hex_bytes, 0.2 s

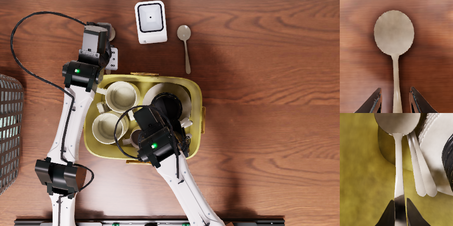R 39 895 -136, 26 96 -6, -25 13 96, 12. L -187 973 127, 3 94 34, 100 0 -8, 26. Camera 1018, 1 100 -7, 100 -1 0

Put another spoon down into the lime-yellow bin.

8048007FF800800800BB37E37FE85C8027D47F8B4F
